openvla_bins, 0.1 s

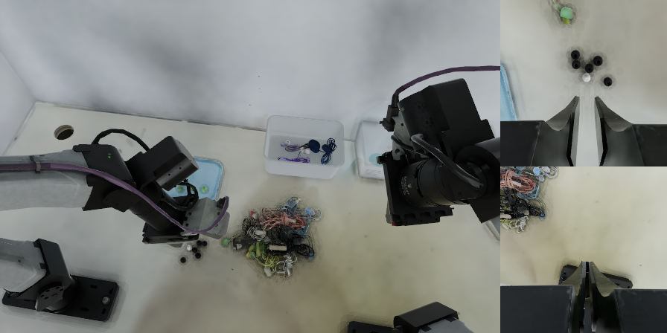R 217 72 562, -4 14 99, 99 -9 6, 4. L -135 138 706, 42 56 72, -15 82 -55, 16. Camera 715, 0 -53 -85

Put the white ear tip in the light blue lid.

128 128 128 128 128 128 0 128 129 130 128 128 128 47
